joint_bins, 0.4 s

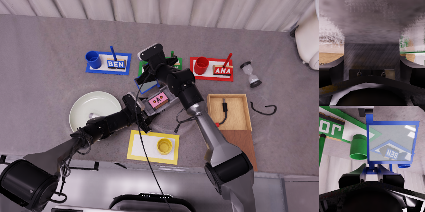R joints 28 134 -127 15 39 -18, 551 31 116, 60 47 -65, -62 79 0, 22. L joints -23 115 -60 60 -30 -42, 421 17 25, 54 -69 -49, 79 62 -1, 70. Camera 152 -26 762, 35 1 -94, 5 -100 1

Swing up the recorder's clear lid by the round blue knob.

128 127 131 128 126 128 0 128 128 128 127 129 130 86
